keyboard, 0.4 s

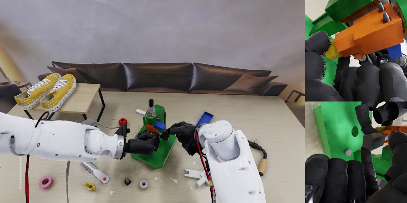R 50 547 381, -97 20 10, -22 -85 -47, 34, tips -46 -123 197, -25 -163 198, -42 -128 96, -29 -131 86, -8 -124 83. L -8 572 405, 27 43 86, 95 0 -30, 24, tips -14 136 199, -9 163 184, -28 134 93, -16 135 89, 2 128 78. Camera 686, -1 69 73, 100 1 0

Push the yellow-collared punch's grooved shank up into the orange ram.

R> a1 i13 e5 l2 z3 L> x24
